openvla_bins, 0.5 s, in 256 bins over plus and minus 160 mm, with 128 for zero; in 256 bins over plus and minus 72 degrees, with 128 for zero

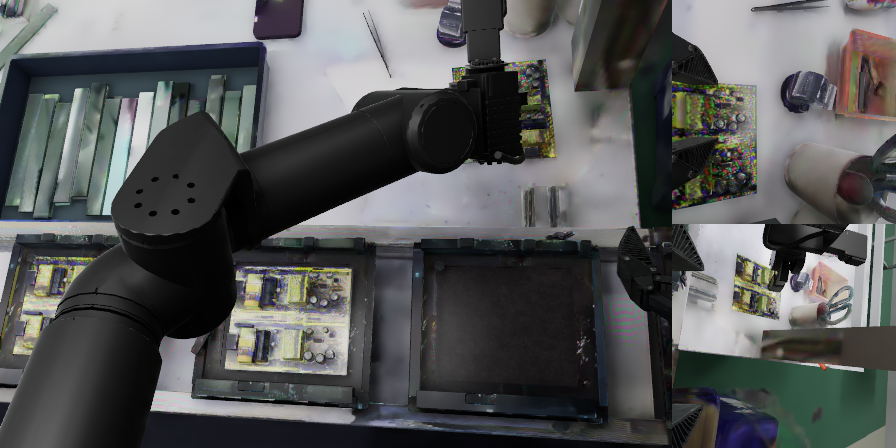R 338 -7 635, 3 -57 82, 98 -15 -14, 108. L 191 -175 903, 15 -27 95, 98 -5 -17, 50. Camera 860, -17 -31 -93

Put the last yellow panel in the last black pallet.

128 128 128 128 128 128 255 130 131 139 128 128 128 109
